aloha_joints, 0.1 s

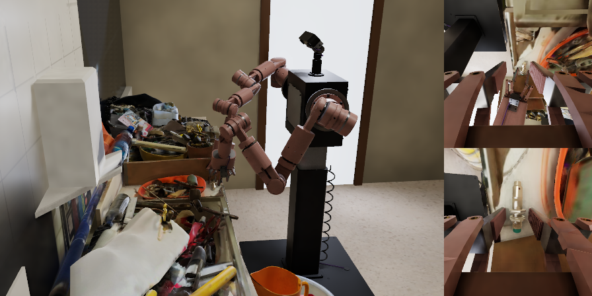R joints -7 124 63 -5 20 68 -37, 403 76 23, 27 9 -96, 96 -3 26, 38. L joints -118 -91 92 -118 -52 117 -143, 385 214 99, -1 -60 -80, 100 -1 0, 40. Camera 552 1838 827, -10 -93 -34, -99 10 0
[-2.061, -1.580, 1.607, -2.052, -0.913, 2.049, -2.488, 0.49, -0.114, 2.160, 1.097, -0.090, 0.356, 1.193, -0.654, 0.47]

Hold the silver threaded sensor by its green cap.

[-2.061, -1.580, 1.607, -2.052, -0.913, 2.049, -2.488, 0.49, -0.044, 2.178, 0.974, 0.000, 0.522, 1.190, -0.673, 0.48]
